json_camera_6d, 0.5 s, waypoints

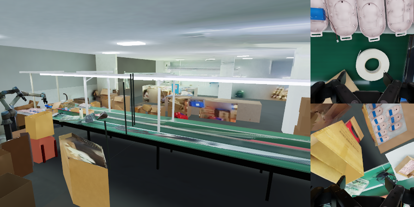R -2603 -53 3424, 43 81 40, -51 -15 85, 88. L -2955 13 4590, 0 94 34, -90 -15 41, 84. Camera 1074, 0 -98 -20
{"right": {"position": [-2.603, -0.053, 3.424], "rotation": [-0.746, 0.566, -0.352, -0.512, -0.148, 0.846], "gripper": 0.088}, "left": {"position": [-2.955, 0.013, 4.590], "rotation": [-0.434, 0.306, -0.847, -0.901, -0.146, 0.408], "gripper": 0.084}}

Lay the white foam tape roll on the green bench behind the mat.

{"right": {"position": [-2.603, -0.053, 3.424], "rotation": [-0.746, 0.566, -0.352, -0.512, -0.148, 0.846], "gripper": 0.088}, "left": {"position": [-2.956, -0.003, 4.582], "rotation": [-0.434, 0.305, -0.848, -0.901, -0.148, 0.408], "gripper": 0.088}}
